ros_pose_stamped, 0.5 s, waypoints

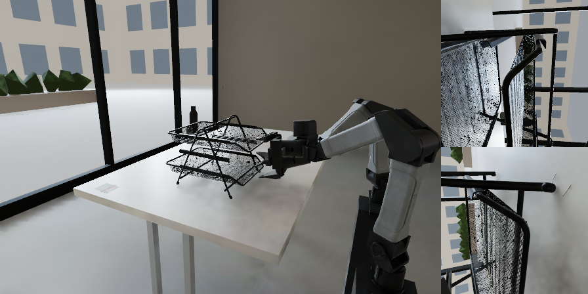R 448 -30 55, 92 2 -40, -40 -4 -92, 46. L 436 30 180, 99 -2 -13, 13 -4 99, 51. Camera 125 934 455, 44 -85 -28, -89 -46 0
right_pose: {position: {x: 0.4476, y: -0.0304, z: 0.0550}, orientation: {x: -0.607, y: 0.574, z: -0.391, w: 0.386}}
right_gripper: {position: 0.0455}
left_pose: {position: {x: 0.4359, y: 0.0298, z: 0.1799}, orientation: {x: 0.547, y: 0.517, z: 0.471, w: 0.460}}
left_gripper: {position: 0.0509}

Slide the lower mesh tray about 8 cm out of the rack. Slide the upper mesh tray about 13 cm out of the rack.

right_pose: {position: {x: 0.4616, y: -0.0297, z: 0.0460}, orientation: {x: -0.596, y: 0.586, z: -0.390, w: 0.387}}
right_gripper: {position: 0.0454}
left_pose: {position: {x: 0.4485, y: 0.0258, z: 0.1778}, orientation: {x: 0.535, y: 0.525, z: 0.471, w: 0.465}}
left_gripper: {position: 0.0527}
